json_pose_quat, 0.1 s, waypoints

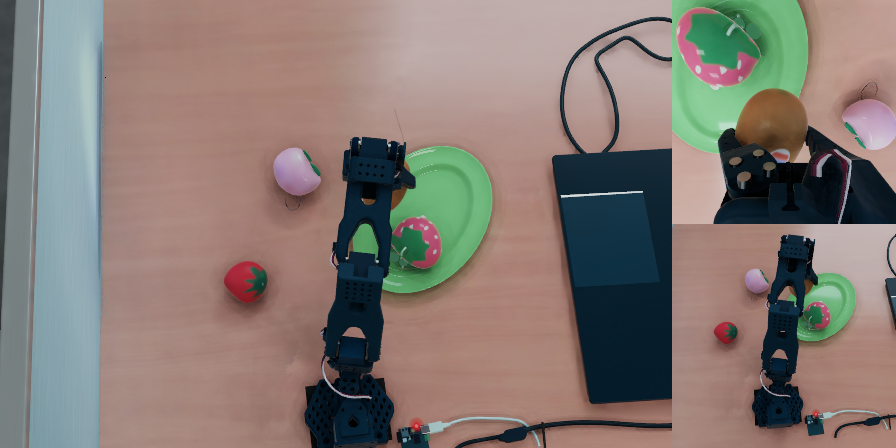R 255 -67 80, 19 -3 -98, 20 98 1, 56. Camera -338 55 1372, 39 -5 -92, -12 -99 0
{"arm": {"position": [0.255, -0.067, 0.080], "rotation": [0.097, 0.103, 0.990, -0.004], "gripper": 0.056}}

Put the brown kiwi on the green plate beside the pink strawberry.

{"arm": {"position": [0.260, -0.105, 0.072], "gripper": 0.016}}
